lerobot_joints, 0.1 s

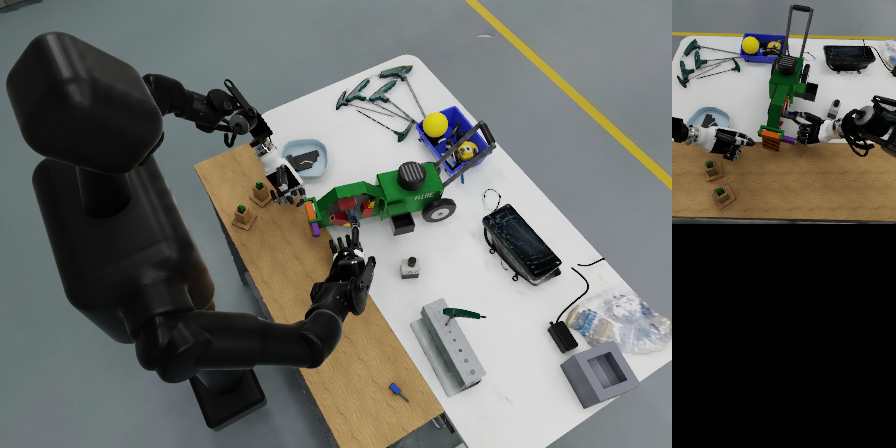R joints 52 -5 11 48 41 -17 -23, 469 6 92, 70 71 0, 0 0 -100, 23, tips -40 128 184, -44 174 203, -47 126 145, -65 132 133, -87 137 128. L joints -43 27 -10 -44 12 -43 11, 359 127 102, -10 -99 10, 56 -14 -82, 17, tips 36 111 196, 39 165 208, 41 119 149, 61 124 139, 84 127 136. Camera 92 -569 1270, 24 44 -86, 87 -49 0
{"right_j1.pos": 52.1, "right_j2.pos": -5.5, "right_j3.pos": 10.9, "right_j4.pos": 47.6, "right_j5.pos": 40.8, "right_j6.pos": -17.4, "right_j7.pos": -23.3, "right_grip.pos": 24, "right_thumb_x.pos": -40.4, "right_thumb_y.pos": 128.1, "right_thumb_z.pos": 184.3, "right_index_x.pos": -43.8, "right_index_y.pos": 173.9, "right_index_z.pos": 202.6, "right_middle_x.pos": -46.5, "right_middle_y.pos": 125.7, "right_middle_z.pos": 144.9, "right_ring_x.pos": -65.0, "right_ring_y.pos": 131.6, "right_ring_z.pos": 132.8, "right_little_x.pos": -87.4, "right_little_y.pos": 136.8, "right_little_z.pos": 128.4, "left_j1.pos": -43.1, "left_j2.pos": 26.5, "left_j3.pos": -9.9, "left_j4.pos": -44.1, "left_j5.pos": 12.4, "left_j6.pos": -43.1, "left_j7.pos": 11.2, "left_grip.pos": 17, "left_thumb_x.pos": 36.2, "left_thumb_y.pos": 111.2, "left_thumb_z.pos": 196.1, "left_index_x.pos": 38.8, "left_index_y.pos": 164.8, "left_index_z.pos": 207.8, "left_middle_x.pos": 41.2, "left_middle_y.pos": 119.0, "left_middle_z.pos": 149.1, "left_ring_x.pos": 61.3, "left_ring_y.pos": 123.9, "left_ring_z.pos": 139.2, "left_little_x.pos": 84.2, "left_little_y.pos": 126.7, "left_little_z.pos": 136.2}

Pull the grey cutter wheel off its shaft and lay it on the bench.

{"right_j1.pos": 51.5, "right_j2.pos": -7.5, "right_j3.pos": 10.9, "right_j4.pos": 49.5, "right_j5.pos": 40.7, "right_j6.pos": -17.0, "right_j7.pos": -23.2, "right_grip.pos": 0, "right_thumb_x.pos": -40.4, "right_thumb_y.pos": 128.1, "right_thumb_z.pos": 184.3, "right_index_x.pos": -43.9, "right_index_y.pos": 173.7, "right_index_z.pos": 202.6, "right_middle_x.pos": -46.5, "right_middle_y.pos": 125.7, "right_middle_z.pos": 145.0, "right_ring_x.pos": -65.0, "right_ring_y.pos": 131.6, "right_ring_z.pos": 132.8, "right_little_x.pos": -87.4, "right_little_y.pos": 136.8, "right_little_z.pos": 128.4, "left_j1.pos": -43.1, "left_j2.pos": 26.5, "left_j3.pos": -9.9, "left_j4.pos": -44.1, "left_j5.pos": 12.4, "left_j6.pos": -43.1, "left_j7.pos": 11.2, "left_grip.pos": 22, "left_thumb_x.pos": 36.2, "left_thumb_y.pos": 111.6, "left_thumb_z.pos": 196.1, "left_index_x.pos": 38.8, "left_index_y.pos": 164.5, "left_index_z.pos": 207.7, "left_middle_x.pos": 41.2, "left_middle_y.pos": 119.0, "left_middle_z.pos": 149.1, "left_ring_x.pos": 61.3, "left_ring_y.pos": 123.9, "left_ring_z.pos": 139.2, "left_little_x.pos": 84.2, "left_little_y.pos": 126.7, "left_little_z.pos": 136.2}
